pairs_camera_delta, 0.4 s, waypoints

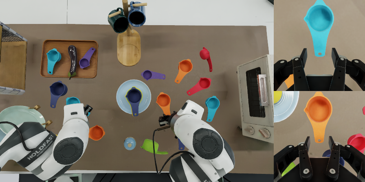R 158 115 666, -4 -3 100, 97 -25 3, 50. L -270 111 680, -28 -12 95, 64 -76 9, 55. Camera 753, 0 -11 -99

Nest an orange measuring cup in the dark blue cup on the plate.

R: position x=-1 y=-1 z=+19 | L: position x=+1 y=-1 z=+2 rotation rx=-0.4 ry=+0.1 rz=+0.1 grip=-1
